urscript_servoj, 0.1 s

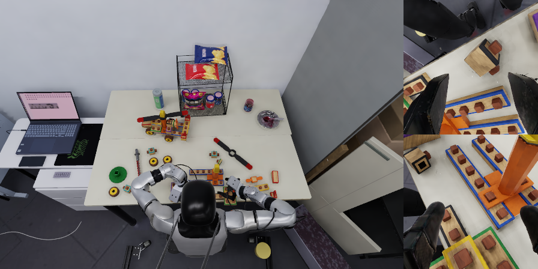R joints -6 -98 42 -32 58 -9 16, 205 -127 88, 40 72 -57, 87 -49 0, 70. L joints -69 53 -64 -13 13 -59 -76, 174 59 74, -17 -21 -96, 48 84 -27, 56. Camera -157 8 1169, 53 -2 -85, -1 -100 2
servoj([-0.1130, -1.7073, 0.7341, -0.5643, 1.0161, -0.1552, 0.2796]) # right
rq_move(42) # right
servoj([-1.2019, 0.9226, -1.1228, -0.2228, 0.2211, -1.0302, -1.3251]) # left
rq_move(84) # left

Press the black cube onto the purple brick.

rq_move(41) # right
servoj([-1.2891, 0.8731, -1.1910, -0.2010, 0.2959, -1.1445, -1.2907]) # left
rq_move(82) # left
